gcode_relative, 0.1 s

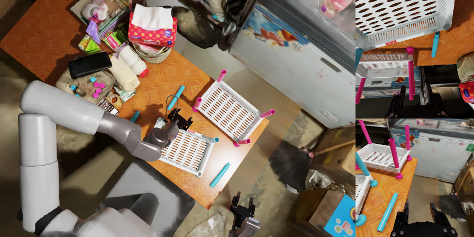R 364 -282 131, 84 19 -50, 22 -97 0, 47. L 477 107 193, 58 2 -81, 1 100 3, 47. Camera 346 38 1150, 11 8 -99, 60 -80 0

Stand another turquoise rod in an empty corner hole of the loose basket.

T1 G91 G1 X0.0 Y0.0 Z0.0 A0.0 B0.0 C0.0 S46.9
T2 G91 G1 X-5.5 Y25.5 Z-4.6 A0.2 B-0.7 C0.6 S47.4
